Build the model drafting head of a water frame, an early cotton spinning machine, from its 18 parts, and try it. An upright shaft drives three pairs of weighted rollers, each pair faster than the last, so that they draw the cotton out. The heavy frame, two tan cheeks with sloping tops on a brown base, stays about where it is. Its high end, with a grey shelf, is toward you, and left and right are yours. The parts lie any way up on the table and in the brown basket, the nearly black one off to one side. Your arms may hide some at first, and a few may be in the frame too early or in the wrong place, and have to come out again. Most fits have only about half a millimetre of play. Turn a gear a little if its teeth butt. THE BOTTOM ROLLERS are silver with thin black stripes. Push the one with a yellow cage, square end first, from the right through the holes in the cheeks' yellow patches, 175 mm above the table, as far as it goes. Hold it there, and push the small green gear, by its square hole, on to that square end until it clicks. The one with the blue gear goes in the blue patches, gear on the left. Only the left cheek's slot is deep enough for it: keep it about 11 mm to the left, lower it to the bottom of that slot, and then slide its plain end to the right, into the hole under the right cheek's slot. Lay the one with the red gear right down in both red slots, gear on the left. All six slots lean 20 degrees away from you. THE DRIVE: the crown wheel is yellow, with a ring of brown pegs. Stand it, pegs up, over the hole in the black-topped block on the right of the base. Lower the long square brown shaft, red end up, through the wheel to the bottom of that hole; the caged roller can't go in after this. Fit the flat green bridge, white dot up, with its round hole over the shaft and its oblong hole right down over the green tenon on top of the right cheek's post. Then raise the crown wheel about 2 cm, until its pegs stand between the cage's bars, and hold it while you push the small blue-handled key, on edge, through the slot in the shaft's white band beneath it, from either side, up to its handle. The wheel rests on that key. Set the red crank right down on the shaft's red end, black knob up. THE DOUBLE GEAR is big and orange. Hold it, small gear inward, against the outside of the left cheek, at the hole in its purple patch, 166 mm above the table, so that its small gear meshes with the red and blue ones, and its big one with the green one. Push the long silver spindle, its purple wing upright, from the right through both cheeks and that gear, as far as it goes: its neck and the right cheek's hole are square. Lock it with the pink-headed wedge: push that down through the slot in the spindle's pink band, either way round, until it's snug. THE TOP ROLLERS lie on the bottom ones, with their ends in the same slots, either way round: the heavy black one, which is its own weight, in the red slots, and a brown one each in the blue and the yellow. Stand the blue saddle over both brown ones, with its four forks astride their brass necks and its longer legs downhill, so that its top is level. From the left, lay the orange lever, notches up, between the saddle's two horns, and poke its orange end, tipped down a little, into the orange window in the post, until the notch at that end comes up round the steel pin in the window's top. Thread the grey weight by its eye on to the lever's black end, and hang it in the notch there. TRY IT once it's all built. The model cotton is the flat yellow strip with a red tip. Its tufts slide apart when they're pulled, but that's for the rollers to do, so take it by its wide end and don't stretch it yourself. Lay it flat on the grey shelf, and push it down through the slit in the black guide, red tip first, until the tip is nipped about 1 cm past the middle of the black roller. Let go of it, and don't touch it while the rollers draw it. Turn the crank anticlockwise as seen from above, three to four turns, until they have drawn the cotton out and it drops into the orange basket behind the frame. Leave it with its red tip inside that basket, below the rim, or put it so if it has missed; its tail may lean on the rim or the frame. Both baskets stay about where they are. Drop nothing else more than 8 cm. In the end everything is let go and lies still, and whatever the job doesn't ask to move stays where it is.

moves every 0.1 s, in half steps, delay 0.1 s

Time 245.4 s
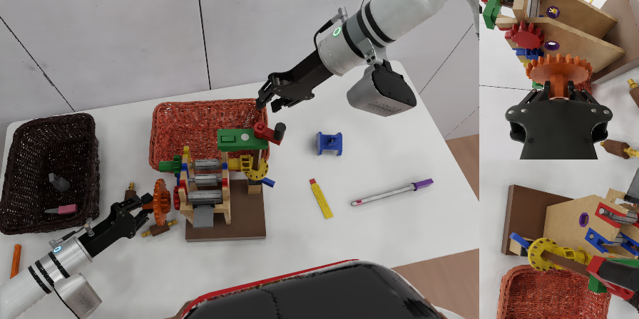C563 R513619337445583505418446482028e587576298 L454658307569522569502595468025e404593225

R559534511492526492500
R557534511494524490500
R557534509494522490500
R562536508493524492500
